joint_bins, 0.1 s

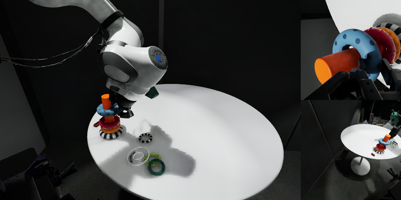R joints 4 14 -16 -129 51 116 130, 486 47 139, -7 67 -74, 5 -74 -68, 28. Camera 192 -493 508, 60 65 -47, 73 -68 -1

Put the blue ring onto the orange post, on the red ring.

128 131 128 129 130 129 126 1
